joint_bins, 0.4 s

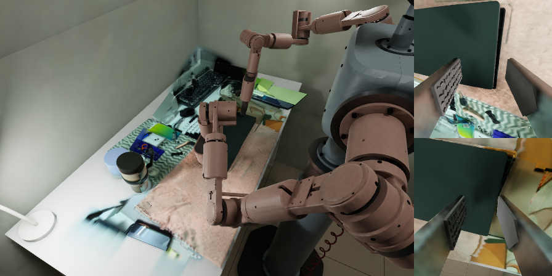R joints -33 55 31 -95 67 95 41, 412 -292 64, 3 12 -99, 17 -98 -11, 36. L joints -121 -99 146 -96 -30 100 112, 418 53 66, 5 -33 -94, 1 94 -33, 50. Camera 137 677 822, 32 -65 -69, -90 -44 0

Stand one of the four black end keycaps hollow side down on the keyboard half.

141 123 124 125 142 125 80 105 147 163 94 96 95 90 155 198
